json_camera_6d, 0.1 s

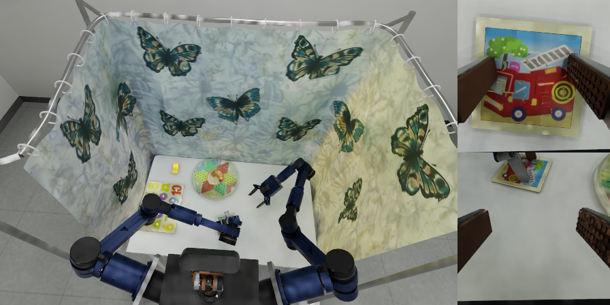R 136 271 1409, -68 66 31, -48 -73 50, 75. L -11 381 1408, -11 26 96, 96 -22 17, 64. Camera 1390, 2 -57 -82
{"right": {"position": [0.136, 0.271, 1.409], "rotation": [-0.556, -0.187, -0.810, -0.477, -0.726, 0.496], "gripper": 0.075}, "left": {"position": [-0.011, 0.381, 1.408], "rotation": [-0.259, -0.940, 0.220, 0.959, -0.224, 0.175], "gripper": 0.064}}

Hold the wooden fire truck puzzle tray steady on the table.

{"right": {"position": [0.136, 0.271, 1.409], "rotation": [-0.555, -0.188, -0.810, -0.478, -0.726, 0.495], "gripper": 0.075}, "left": {"position": [0.000, 0.377, 1.411], "rotation": [-0.194, -0.954, 0.229, 0.977, -0.166, 0.134], "gripper": 0.061}}
